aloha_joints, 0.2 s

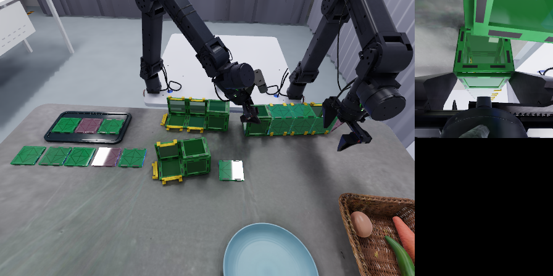R joints 53 111 68 -17 -24 -36, 204 106 78, -7 66 -75, -99 -11 0, 81. L joints 3 101 81 -69 1 -92, 329 318 106, -1 0 -100, -99 -10 1, 86. Camera 787 -32 560, -69 -3 -73, -5 100 1
[0.057, 1.759, 1.421, -1.201, 0.013, -1.609, 0.98, 0.932, 1.939, 1.191, -0.295, -0.410, -0.625, 0.92]

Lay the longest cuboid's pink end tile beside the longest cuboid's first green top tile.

[0.123, 1.668, 1.351, -1.215, 0.024, -1.530, 1.00, 0.932, 1.939, 1.191, -0.295, -0.410, -0.625, 0.57]
